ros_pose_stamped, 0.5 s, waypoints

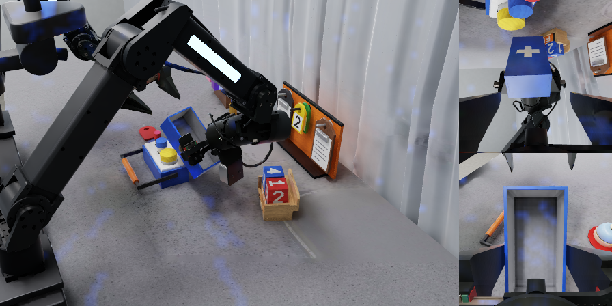R 368 -62 118, -22 82 -53, 95 30 5, 66. L 342 40 173, 33 -87 -36, 94 32 9, 81. Camera 23 -833 611, 41 74 -53, 87 -49 0
right_pose: {position: {x: 0.3676, y: -0.0620, z: 0.1177}, orientation: {x: -0.508, y: -0.710, z: -0.308, w: 0.378}}
right_gripper: {position: 0.0660}
left_pose: {position: {x: 0.3416, y: 0.0399, z: 0.1727}, orientation: {x: 0.498, y: 0.656, z: -0.300, w: 0.481}}
left_gripper: {position: 0.0808}

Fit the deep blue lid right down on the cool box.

right_pose: {position: {x: 0.3730, y: -0.0507, z: 0.1306}, orientation: {x: -0.474, y: -0.697, z: -0.340, w: 0.416}}
right_gripper: {position: 0.0555}
left_pose: {position: {x: 0.3413, y: 0.0398, z: 0.1725}, orientation: {x: 0.498, y: 0.656, z: -0.300, w: 0.481}}
left_gripper: {position: 0.0821}
